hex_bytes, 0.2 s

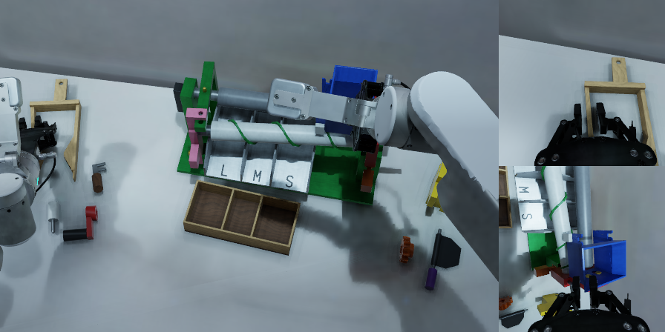R 142 811 532, -12 82 56, 14 -55 83, 11. L -359 1011 646, -14 50 86, 99 0 16, 18. Camera 1043, 0 87 49, 100 0 0

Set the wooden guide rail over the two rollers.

800800800800800800DA37EA7FC88E800800800C07
